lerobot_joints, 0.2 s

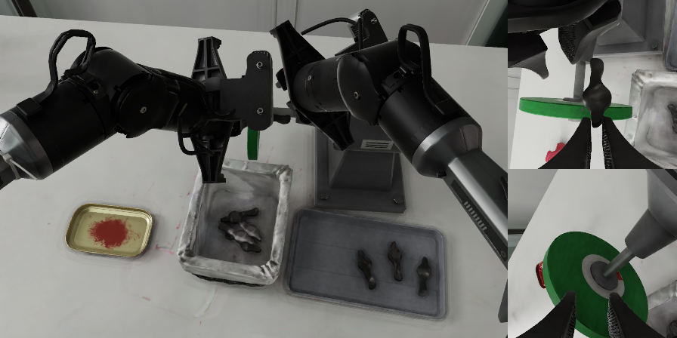R joints 31 102 -92 3 44 75, 427 -44 241, 55 35 -75, -52 -56 -64, 22. L joints -38 95 -83 -4 41 54, 375 17 243, 51 -40 -76, -85 -12 -51, 7. Camera 1 -38 724, 53 6 -85, 10 -99 0
{"right_j1.pos": 30.7, "right_j2.pos": 102.5, "right_j3.pos": -92.5, "right_j4.pos": 2.5, "right_j5.pos": 43.8, "right_j6.pos": 75.5, "right_grip.pos": 22, "left_j1.pos": -37.8, "left_j2.pos": 95.1, "left_j3.pos": -82.8, "left_j4.pos": -4.4, "left_j5.pos": 40.5, "left_j6.pos": 54.1, "left_grip.pos": 7}

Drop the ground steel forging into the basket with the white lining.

{"right_j1.pos": 29.1, "right_j2.pos": 101.1, "right_j3.pos": -86.4, "right_j4.pos": 0.2, "right_j5.pos": 42.4, "right_j6.pos": 68.5, "right_grip.pos": 23, "left_j1.pos": -40.4, "left_j2.pos": 92.7, "left_j3.pos": -79.0, "left_j4.pos": -1.2, "left_j5.pos": 45.4, "left_j6.pos": 46.4, "left_grip.pos": 0}
